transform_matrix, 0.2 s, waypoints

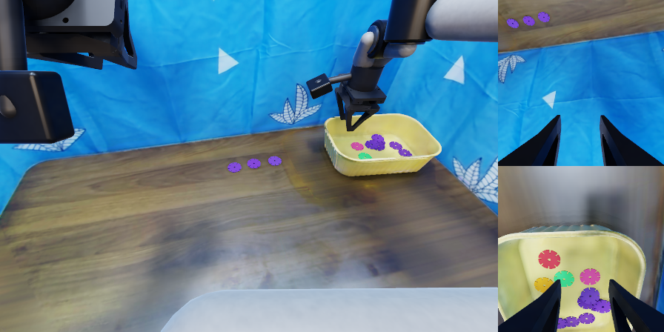R 532 -175 95, 1 0 -100, 100 6 1, 42. L 321 196 325, 60 0 -80, 0 100 0, 33. Base. Camera 65 59 429, 70 -1 -72, -1 -100 0
right matrix: -0.058 0.998 0.008 0.532 0.998 0.058 -0.003 -0.175 -0.003 0.008 -1.000 0.095; gripper: 0.042
left matrix: -0.800 0.001 0.600 0.321 -0.001 1.000 -0.003 0.196 -0.600 -0.003 -0.800 0.325; gripper: 0.033
base: 0.000 0.000 0.000

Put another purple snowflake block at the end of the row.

right matrix: -0.096 0.995 -0.003 0.541 0.995 0.096 -0.006 -0.220 -0.006 -0.004 -1.000 0.069
left matrix: -0.800 -0.004 0.600 0.321 -0.001 1.000 0.006 0.196 -0.600 0.005 -0.800 0.325; gripper: 0.034
base: 0.000 0.000 -0.001
